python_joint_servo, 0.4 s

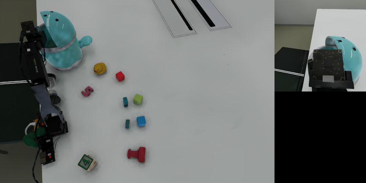R joints -87 36 -61 49 1, 6 259 153, 5 92 -40, 100 -5 1, 30. Camera 148 -200 523, 21 43 -88, 94 -34 6
arm.servo_j([-1.519, 0.630, -1.071, 0.848, 0.016])
arm.gripper.move(0.030)

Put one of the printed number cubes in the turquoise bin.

arm.servo_j([-1.517, 0.654, -1.015, 0.788, 0.015])
arm.gripper.move(0.000)
